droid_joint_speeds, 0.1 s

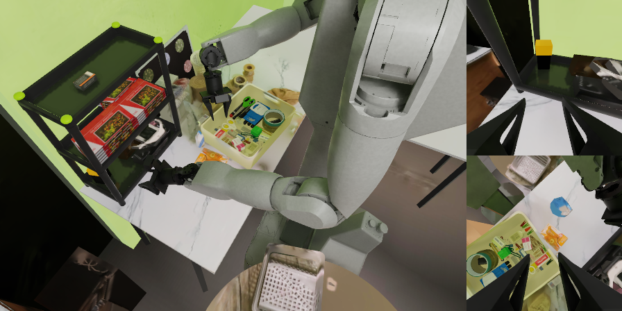R joints -32 -31 64 93 20 -5 79, 412 10 220, -31 34 -89, 73 68 0, 47. L joints -6 7 -5 -72 15 -3 -15, 574 290 90, 89 22 -39, 24 -97 1, 63. Camera 47 654 1022, 25 -52 -82, -90 -44 0

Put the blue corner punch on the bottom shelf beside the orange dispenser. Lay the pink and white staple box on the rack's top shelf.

[0.08, -0.07, 0.14, -0.05, 0.18, 0.28, -0.07, 0.42, -0.29, 0.00, 0.06, -0.40, -0.13, 0.30, 0.09, 0.25]
